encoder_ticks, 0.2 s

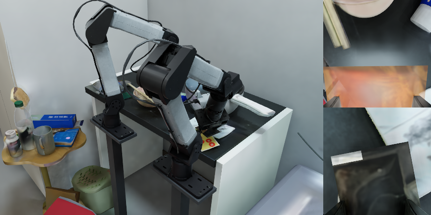R joints 5 64 32 -43 -19 -60, 201 -117 63, 22 35 -91, 92 -39 8, 46. L joints -29 80 57 -68 -8 -93, 203 106 105, 5 14 -99, 90 -44 -2, 56. Camera -496 -650 628, 58 65 -49, 74 -67 0
2105,2774,2418,1558,1829,1360,46,1716,2959,2694,1274,1954,994,56

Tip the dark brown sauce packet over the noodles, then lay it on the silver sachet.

2072,2788,2379,1593,1819,1289,40,1666,3036,2686,1341,1942,870,50
